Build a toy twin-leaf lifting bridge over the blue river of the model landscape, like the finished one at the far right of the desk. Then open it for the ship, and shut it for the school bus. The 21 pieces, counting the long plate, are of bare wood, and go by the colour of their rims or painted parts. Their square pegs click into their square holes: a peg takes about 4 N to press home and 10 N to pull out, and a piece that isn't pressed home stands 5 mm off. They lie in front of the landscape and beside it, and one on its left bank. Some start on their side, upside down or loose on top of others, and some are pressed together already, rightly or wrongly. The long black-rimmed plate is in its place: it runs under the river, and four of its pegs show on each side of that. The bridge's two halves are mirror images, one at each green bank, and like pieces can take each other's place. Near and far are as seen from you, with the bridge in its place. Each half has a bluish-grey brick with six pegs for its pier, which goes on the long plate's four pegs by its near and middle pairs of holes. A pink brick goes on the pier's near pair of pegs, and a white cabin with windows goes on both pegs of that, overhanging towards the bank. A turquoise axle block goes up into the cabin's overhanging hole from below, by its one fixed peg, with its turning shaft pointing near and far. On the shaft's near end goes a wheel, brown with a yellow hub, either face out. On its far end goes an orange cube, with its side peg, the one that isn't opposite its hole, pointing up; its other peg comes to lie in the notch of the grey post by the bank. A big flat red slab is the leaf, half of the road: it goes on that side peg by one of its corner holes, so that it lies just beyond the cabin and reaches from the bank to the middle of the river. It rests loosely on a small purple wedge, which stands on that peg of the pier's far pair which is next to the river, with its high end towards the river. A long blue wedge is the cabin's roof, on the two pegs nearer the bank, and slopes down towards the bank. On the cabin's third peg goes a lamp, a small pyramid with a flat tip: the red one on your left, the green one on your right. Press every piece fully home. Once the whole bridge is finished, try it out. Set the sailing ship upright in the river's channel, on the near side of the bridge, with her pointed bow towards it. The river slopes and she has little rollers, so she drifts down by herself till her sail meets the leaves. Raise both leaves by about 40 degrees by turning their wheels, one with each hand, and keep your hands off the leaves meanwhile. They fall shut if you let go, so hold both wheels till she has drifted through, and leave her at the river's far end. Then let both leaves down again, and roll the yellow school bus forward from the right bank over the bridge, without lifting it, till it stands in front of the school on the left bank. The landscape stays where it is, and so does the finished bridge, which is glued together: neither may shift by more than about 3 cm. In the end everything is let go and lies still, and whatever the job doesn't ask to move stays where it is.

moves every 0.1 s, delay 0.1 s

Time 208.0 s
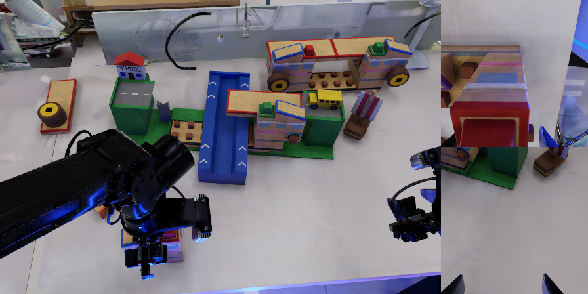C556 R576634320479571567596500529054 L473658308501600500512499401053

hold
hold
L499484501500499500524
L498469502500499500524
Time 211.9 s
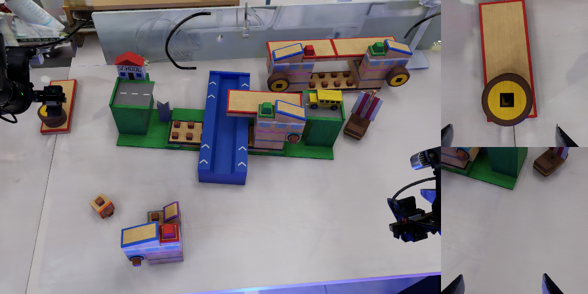C556 R576634320479571567596500529054 L405658381499586550600500501077

L501525514500499500500
L500519512
L500515510
L500508506
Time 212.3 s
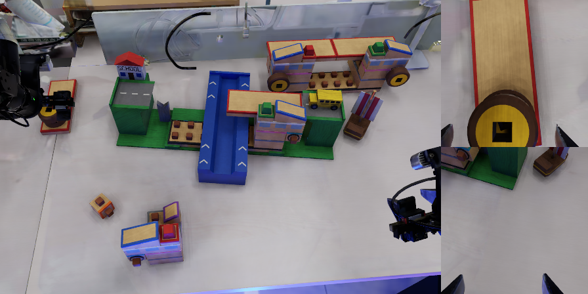C556 R576634320479571567596500529054 L406666385499586550600500502077

L500503503
hold
hold
L501503500
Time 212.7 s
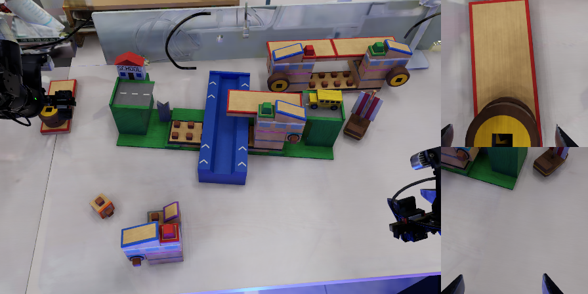C556 R576634320479571567596500529054 L406666386499586551600500502077

L501503500
hold
hold
hold
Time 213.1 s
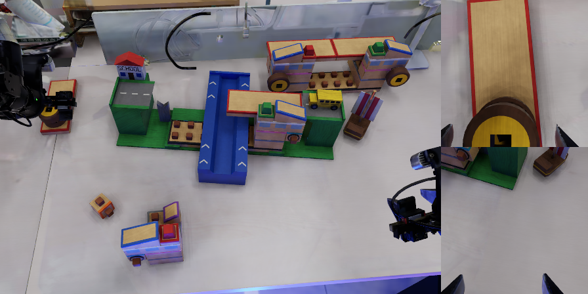C556 R576634320479571567596500529054 L406666386499586550600500502077

hold
L500500500500500500460
L500500500500500500460
L500500500500500500460
L500500500500500500460
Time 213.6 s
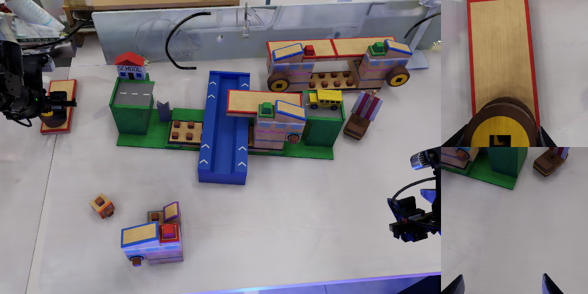C556 R576634320479571567596500529054 L406667386499586550600500502051

L500500500500500500460
L500500500500500500460
R487499501504495502518 L501490499
R475497502507490505518 L502480498
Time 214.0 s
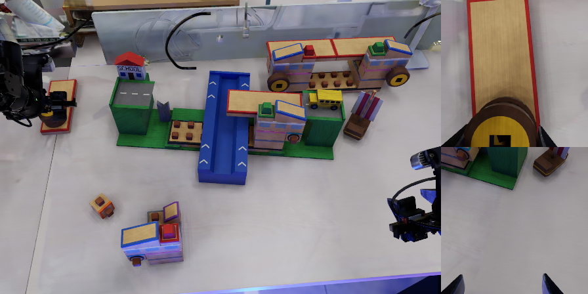C556 R575634320478570568595500531062 L406666386499586550600500502051

R460496503511484509509 L515474488499501495490
R453495503513480511500 L527471479499503490490
R449493504514478512500 L541476470499505485490
R447492504515478512500 L549482464498506482490
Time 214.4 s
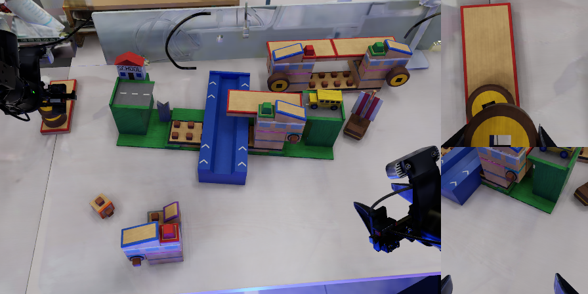C556 R559633320453556569584505554071 L414656380508586550600491500051

R447491504516478512500 L553483462498506481490
R447490504516478512500 L554482463498506481490
R447489504516478513500 L553481464498505480490
R447489503516478513500 L553481464499505480490
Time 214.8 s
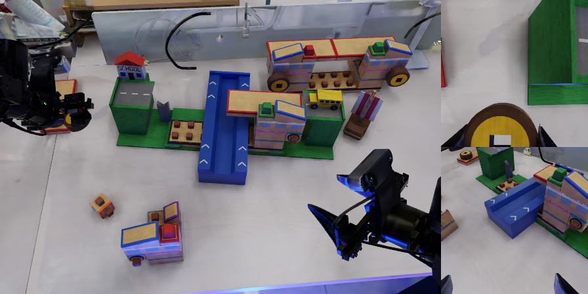C556 R541632321430537560567505574071 L432651368528584547596471494051

R448488502517478513500 L552481464499505480490
R448487502518478513500 L553480464499506480490
R451487502517479512500 L552480464499506480490
R454487501516480512500 L552479464499506480490
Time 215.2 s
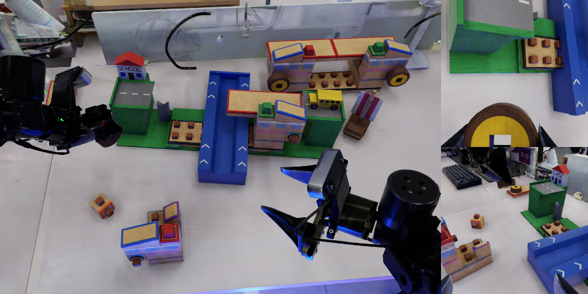C556 R518631321408513538538498592071 L454644353552573544584447488051

R462488502512487509500 L552479464499506480490
R470488503509493506500 L552479464498506480490
R484492503505497503500 L551479464498506480490
R496497502 L551478465498505480490
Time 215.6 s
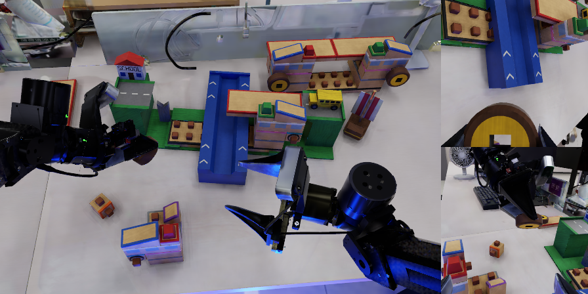C556 R506628321403502525525491596071 L472638342569561539570431484051

R500498501 L548478466499505481490
L546479468499505482490
L537482475499504485490
L529485480499503487490
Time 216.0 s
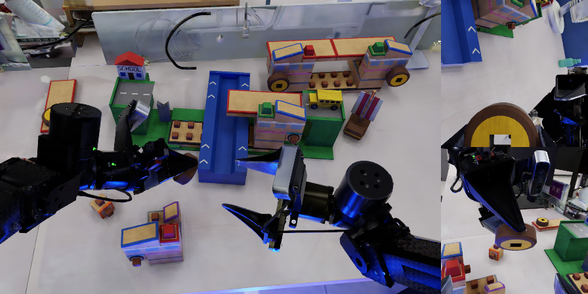C556 R506628321403502525525490596071 L491631329583545534553417481051

L515490490500501492490
L505494497501500497490
L500497500
hold
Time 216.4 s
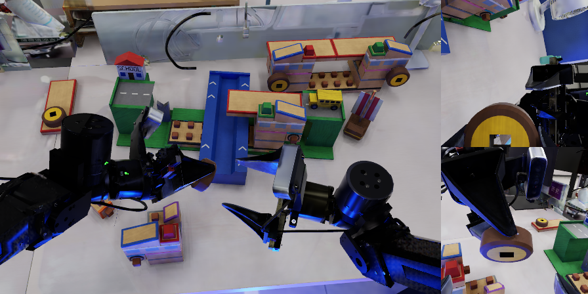C556 R506628322403501525525490596071 L496629326586538533545413481051

hold
hold
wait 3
R490501503499499500500
R481501507498498501500
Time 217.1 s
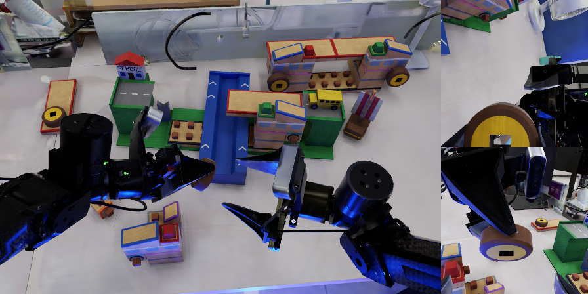C556 R504628322403501525525490596071 L496628326587538533545413480051

R477502509
R476501508
R480500506
R485500505
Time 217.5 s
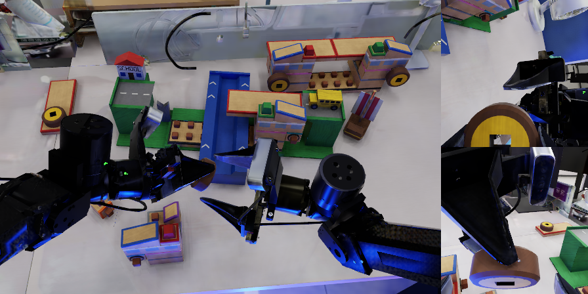C556 R496628324403501523523492597071 L496628326587538533545413480051

R493501504
R498501502
hold
hold
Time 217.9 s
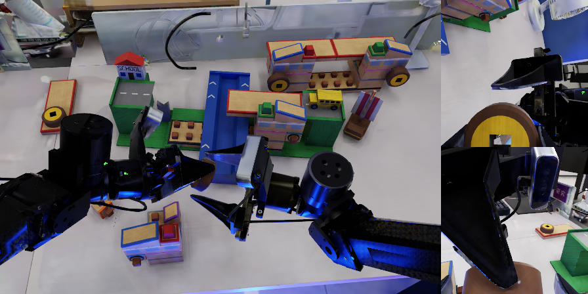C556 R493628325403501524524492597071 L496628326587538533545413480051

R500501501499500500460
R500501501499500500460
R500501501499500500460
R500501501499500500460
